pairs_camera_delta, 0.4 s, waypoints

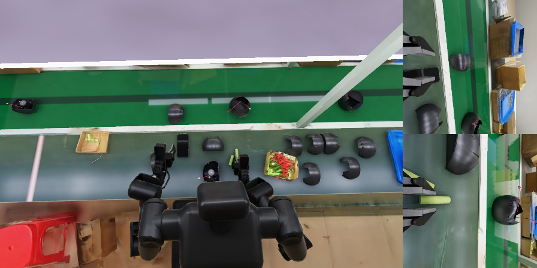R 216 141 1363, -2 -52 85, 100 -4 0, 25. L -169 66 1190, 11 -58 81, 99 11 -5, 38. Camera 1369, 0 -31 -95

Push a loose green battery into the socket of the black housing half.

R: position x=-1 y=+1 z=+10 rotation rx=+0.0 ry=-0.1 rz=+0.0 grip=-1 | L: position x=+0 y=+0 z=+0 grip=-1
